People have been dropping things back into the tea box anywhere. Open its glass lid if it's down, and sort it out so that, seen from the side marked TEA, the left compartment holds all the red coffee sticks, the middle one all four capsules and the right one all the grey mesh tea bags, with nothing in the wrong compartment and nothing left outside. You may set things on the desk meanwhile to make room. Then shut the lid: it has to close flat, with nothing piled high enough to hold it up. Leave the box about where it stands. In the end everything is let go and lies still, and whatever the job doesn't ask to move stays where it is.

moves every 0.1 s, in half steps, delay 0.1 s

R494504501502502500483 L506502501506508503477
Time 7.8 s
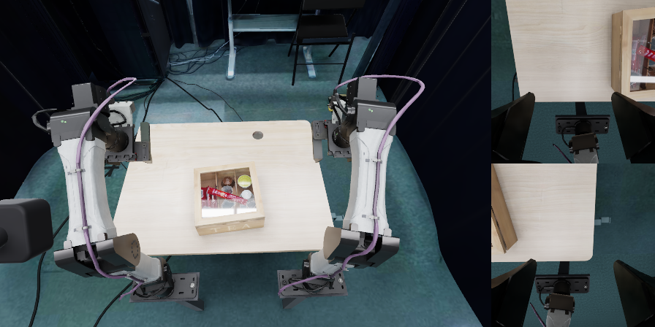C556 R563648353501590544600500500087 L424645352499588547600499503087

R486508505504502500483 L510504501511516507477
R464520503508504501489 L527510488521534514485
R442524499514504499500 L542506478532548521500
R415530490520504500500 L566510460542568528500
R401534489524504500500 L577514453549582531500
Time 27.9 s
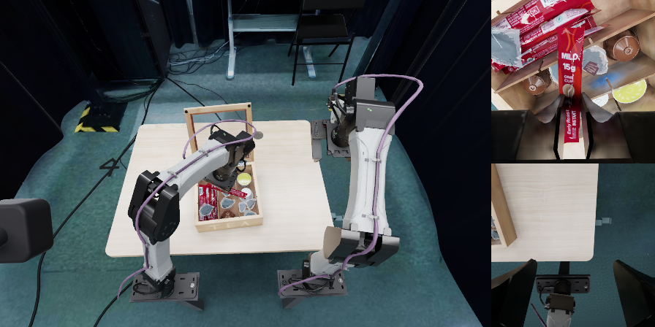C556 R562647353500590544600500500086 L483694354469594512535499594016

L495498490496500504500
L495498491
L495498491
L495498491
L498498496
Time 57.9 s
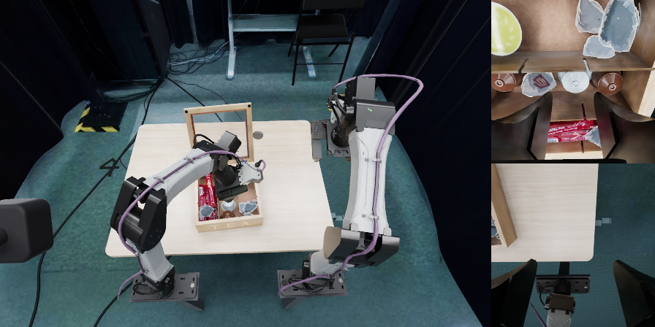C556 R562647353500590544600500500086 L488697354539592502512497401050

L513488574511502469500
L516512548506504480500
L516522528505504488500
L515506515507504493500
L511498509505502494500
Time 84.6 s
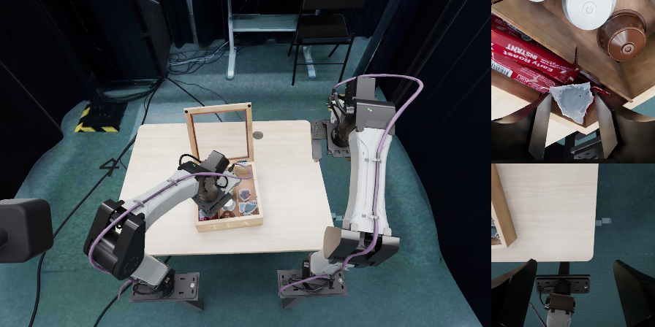C556 R562647353500590544600500500086 L469704339507599516567507426050

hold
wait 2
L500500500500500500495
L500500500500500500495
L500500500500500500495
L500500500500500500495
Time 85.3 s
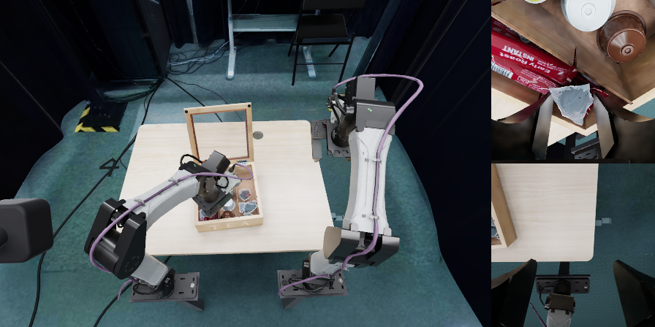C556 R562647353500590544600500500086 L469704339506599516567508426045

L500500498500500500495
L500500500500500500495
L500500500500500500495
L500500500500500500495
L500500500500500500495
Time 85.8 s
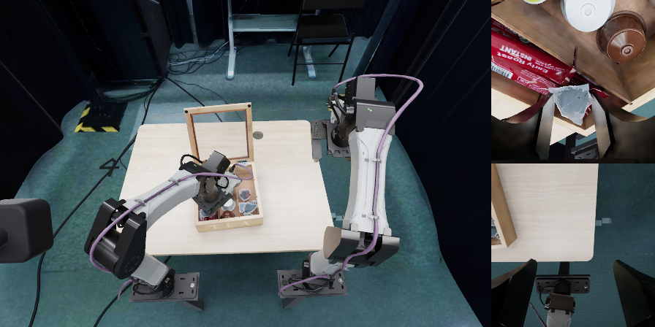C556 R562647353500590544600500500086 L469704339506599516567508426041

L495490491496500504508
L491482483491500505500
L492456479491500507500
L492432477489500507500
L502424496498500502500
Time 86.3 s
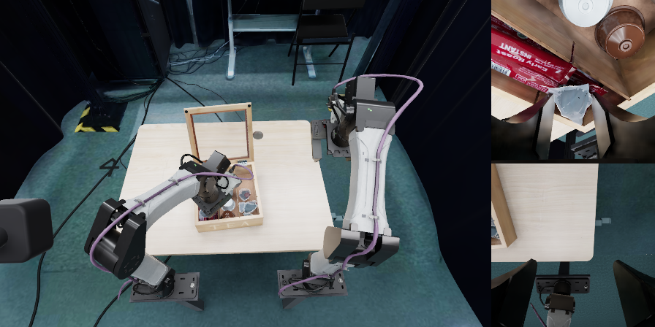C556 R562647353500590544600500500086 L469702338505599514566507425042

L509430513506498497500
L505452509
L500466500
L498472496
L498474498
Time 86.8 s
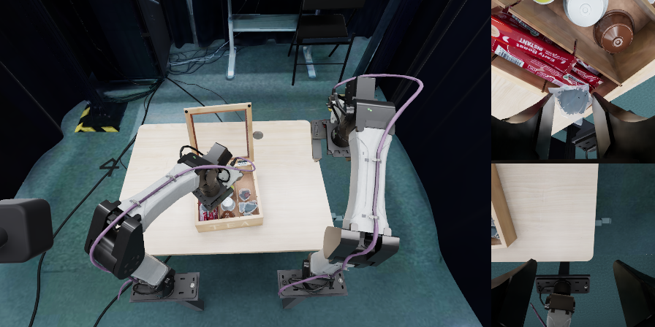C556 R562647353500590544600500500086 L470696340506599516567508426042

L498474498
L498474500
L498478500
L498484498
L498488498
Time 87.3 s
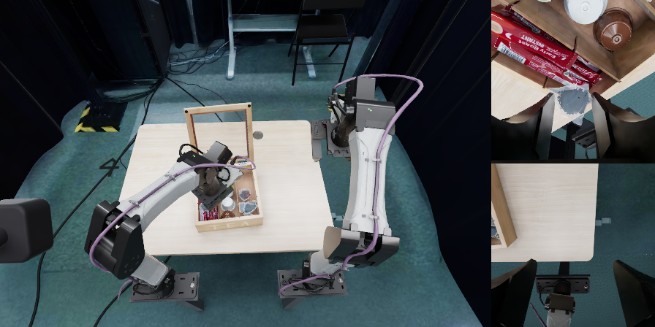C556 R562647353500590544600500500086 L470694340506599515567508426042

L500492498
L502494502
hold
hold
hold
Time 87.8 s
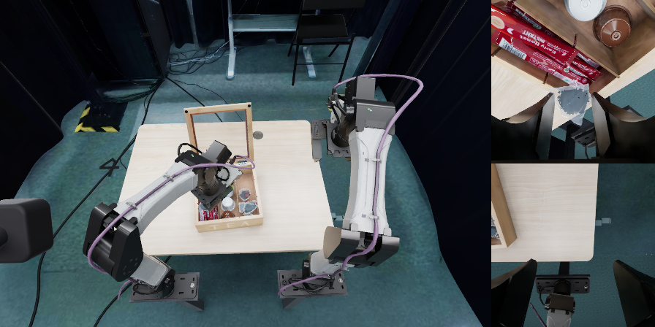C556 R562647353500590544600500500086 L470693339506598516567508426042

hold
L511500511502506496500
L522500522505512492500
L544498542505524488500
L563500558505536484500
L589506578504552480500
L604514590502562476500
L616516595502568474500
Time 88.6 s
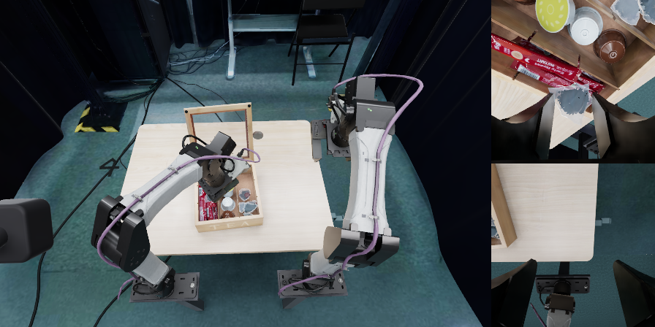C556 R562647353500590544600500500086 L479690350515597518554507416042

L618514595503572472500
L614512593503568472500
L610514590504564472500
L590526576506552476500
L572538565506542480500
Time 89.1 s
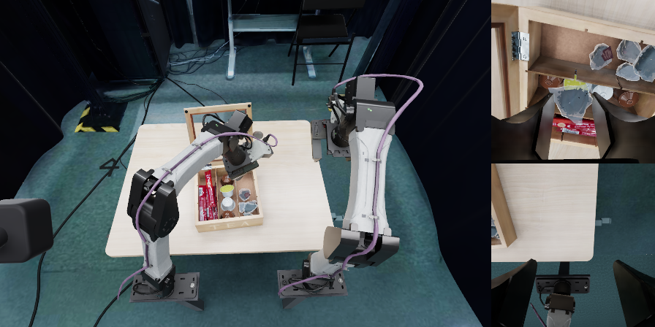C556 R562647353500590544600500500086 L499689369534593515524507403041

L547564540503528486500
L537582533505518486500
L526602520503512490500
L519622512499510492500
L515616509499510494500
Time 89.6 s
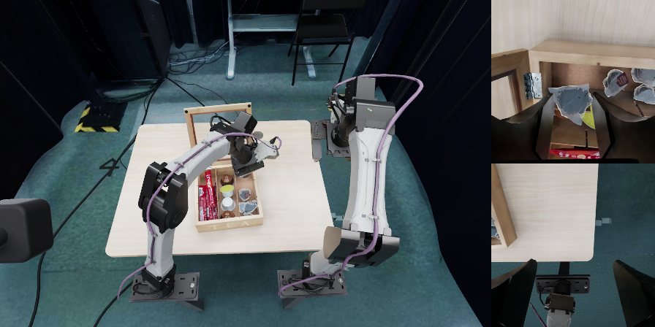C556 R562647353500590544600500500086 L502699373538592513516508402041

L515606507497508494500
L514590505497508494500
L510580501497508494500
L507566495494508495514
L503556490492508497510
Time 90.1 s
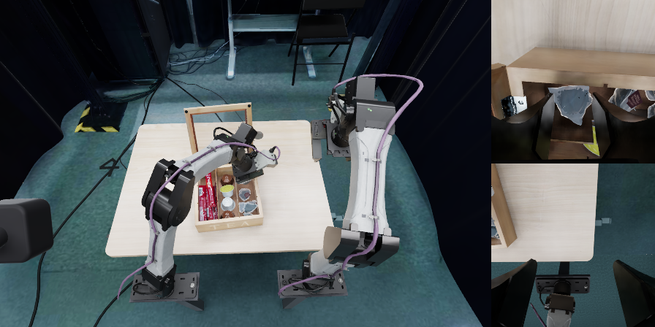C556 R562647353500590544600500500086 L503709373538592513516507402045

L505548492492508497506
L505548492492508497500
L505548492492508497500
L505548492492508497500
L505548492492508497500
L505548492492508497500
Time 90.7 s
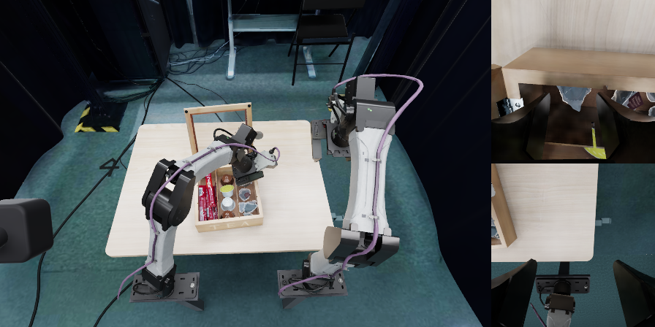C556 R562647353500590544600500500086 L503710373538592513515507401052

L503542492492506497500
L500526496496504498500
L502506502
L501496506
L500496504
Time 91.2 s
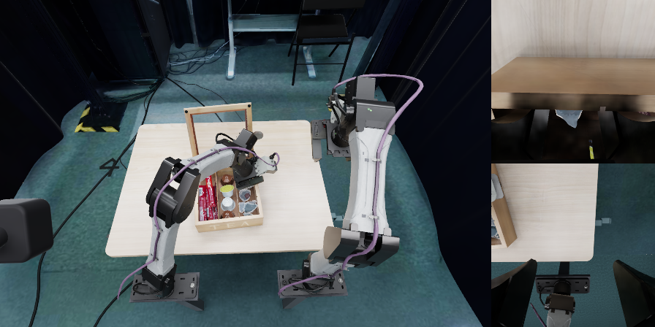C556 R562647353500590544600500500086 L503715371540592508512504401052

L498496502
L498496502
L498496502
L498496502
L498496502
L498496502
L498496502
L498496502
L498498502
L498498502
L493490493496500502500
L487482485493500505500
L482456476489500507500
L480430472487500509500
L488394479491500505500
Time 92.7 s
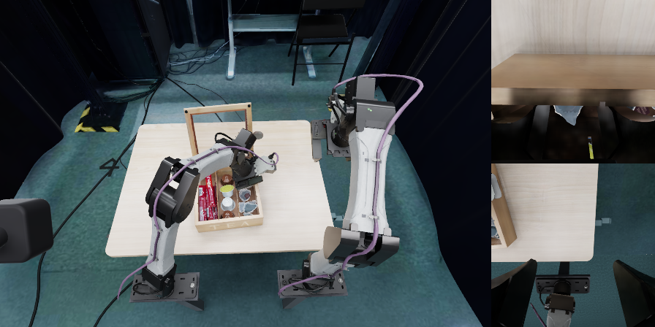C556 R562647353500590544600500500086 L502714370538592505512500401052

L495368488496502500500
L482370496505498488518
L468380499508494479518
L427400485504490472512
L400420471499488468500
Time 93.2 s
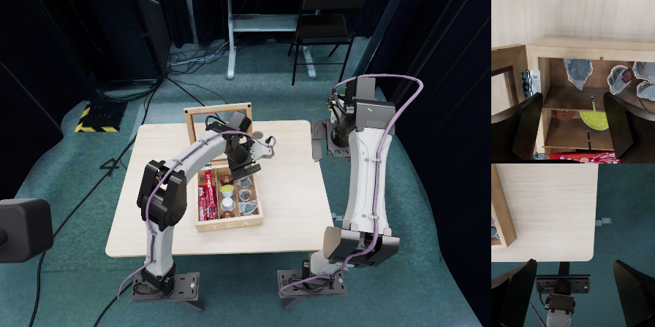C556 R562647353500590544600500500086 L497693374544589512518504402069

L383436457493488467500
L386436454491488465500
L392434446489490463500
L395436434485490461500
L399434439486490459500
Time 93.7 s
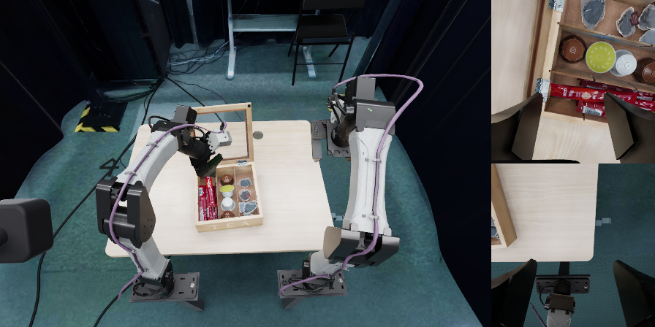C556 R562647353500590544600500500086 L467682371558579520536497407069

L404432447488488455500
L419426483492486453500
L434412518499482450500
L461406577504482452500
L482422611502482452500
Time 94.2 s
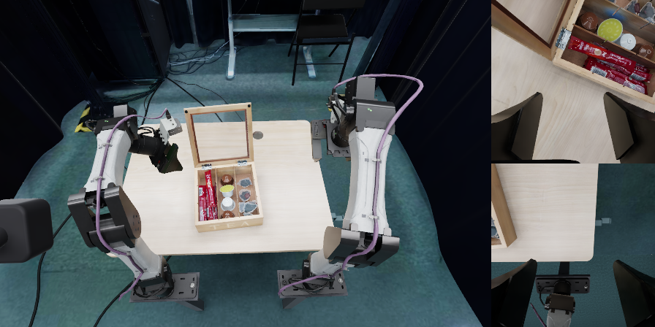C556 R562647353500590544600500500086 L443669374569564533551489415069

L505436621496482453500
L517442618492482453500
L521444602492484459500
L520448594495486463500
L522462566495490471500
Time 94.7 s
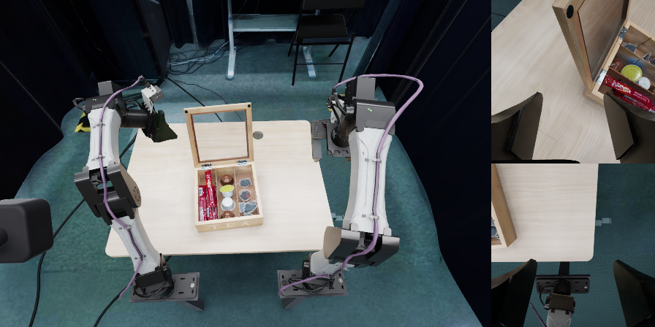C556 R562647353500590544600500500086 L440660398576549544558480421069

L522472546496494478500
L522482526495498484500
L521486516497502486500
L521490510499504488500
L521492508499504490500
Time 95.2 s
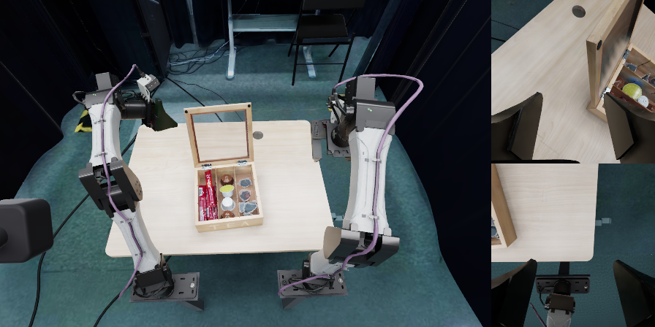C556 R562647353500590544600500500086 L440658403576545547561475425069

L522494506499504492500
L520494506499504492500
L518496506499504494500
L516496503500504496500
L510498501
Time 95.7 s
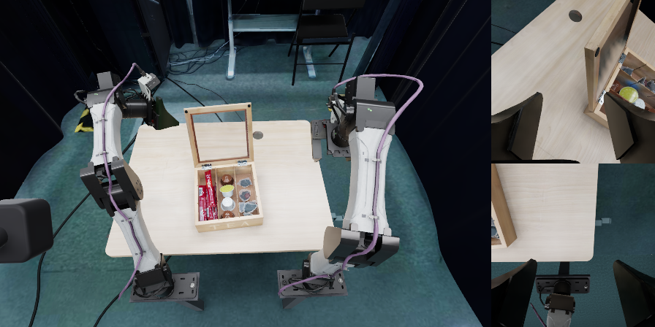C556 R562647353500590544600500500086 L442657404578543545559473424069

L504498500
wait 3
L508498505
L515498509502498500500
L541498514
L563502514
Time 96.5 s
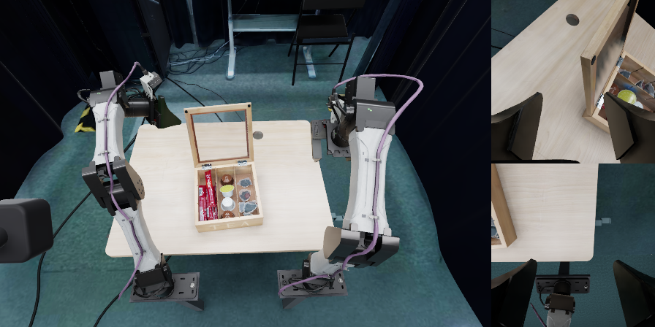C556 R562647353500590544600500500086 L445657406579541545558473423069

L572502500502498504473
L567486492505496509473
L537458467518496520483
L515442447528498527500
L502438414537502537500
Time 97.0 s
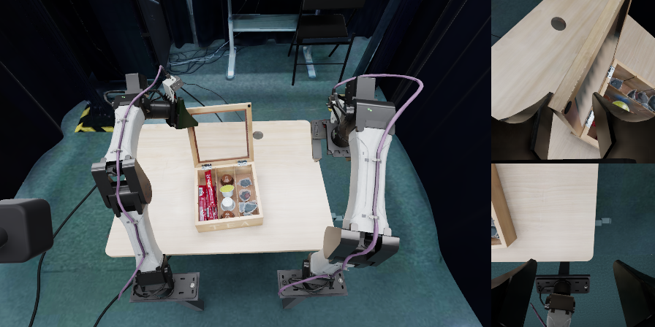C556 R562647353500590544600500500086 L459660403580544541556472422043

L504438394544506546500
L511450376550512551494
L516460371553516553494
L513488373551514553495
L507508378549512553500
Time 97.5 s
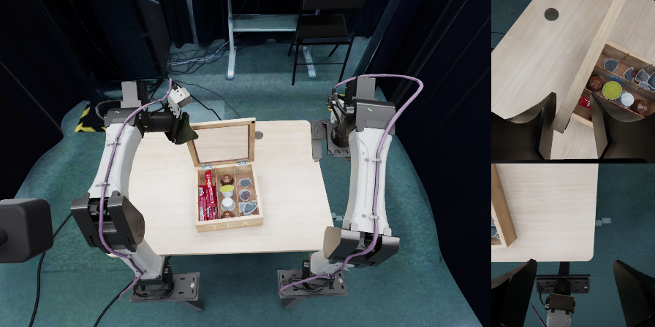C556 R562647353500590544600500500086 L464651378572551546551504414038

L500532388547508552500
L495544397545506552500
L490558407548504550500
L487566419550502551500
L482576430550500551500
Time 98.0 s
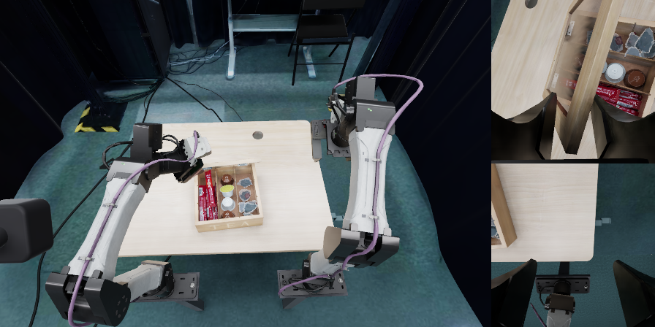C556 R562647353500590544600500500086 L470662351564559549536533413037

L479580444552500549500
L477584462552500547506
L478584474554500543506
L479574492551498537507
L480562504547496530500
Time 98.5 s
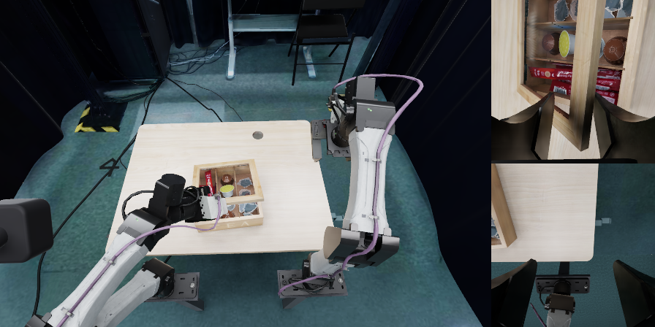C556 R562647353500590544600500500086 L472685334556564553513556418043

L476542516540492522506
L478532520533490515500
L475516510527486512500
L472510496521484512500
L470504479517486512500
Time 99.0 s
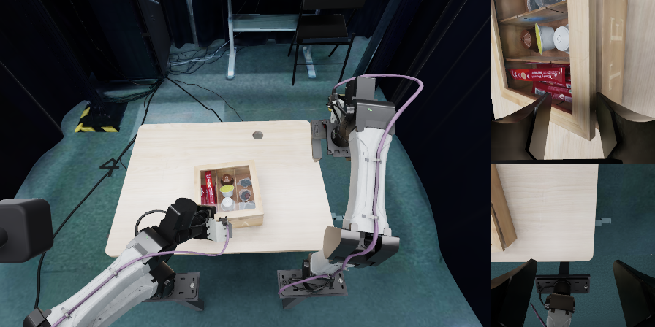C556 R562647353500590544600500500086 L472695330552564556504564423049

L465514469509484511500
L455506468505482514500
L447502467503482516500
L438476472501482514500
L440438479507482509500
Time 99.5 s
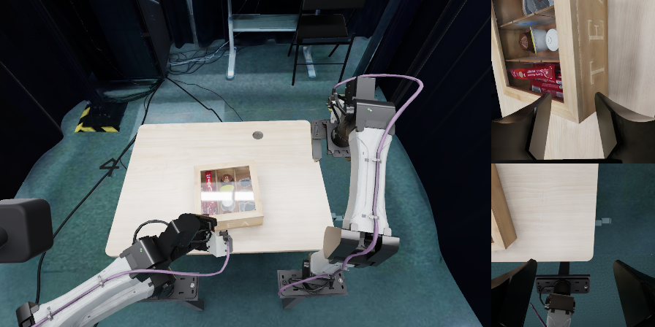C556 R562647353500590544600500500086 L471694321551566556500565424049

L458418494512484497500
L474424504517488493500
L473460510512486497500
L473478510510486499500
L473486510510486501500
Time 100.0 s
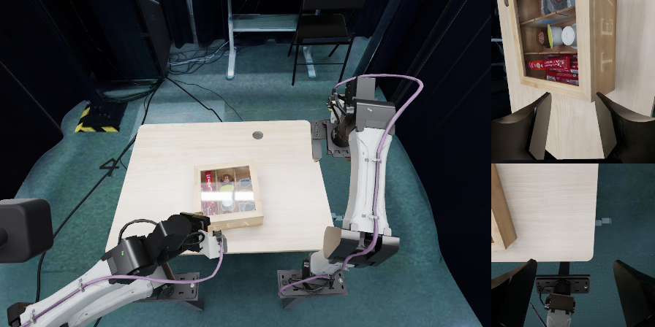C556 R562647353500590544600500500086 L469682320553562559504567426049

L475488510510488501500
L477486512510488499500
L477484512510488499500
L481488510510490501500
L485492509506492503500
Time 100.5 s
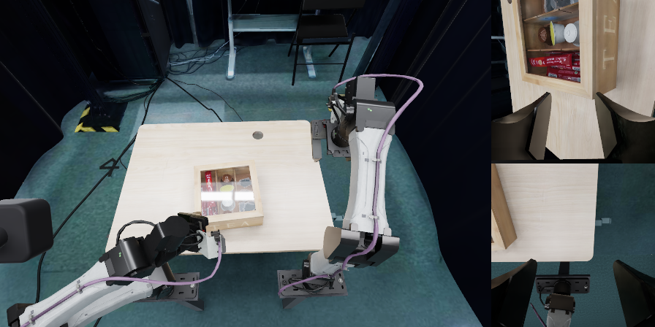C556 R562647353500590544600500500086 L468681320551560561506569428049

L490496505504494500500
L496496504
hold
hold
hold
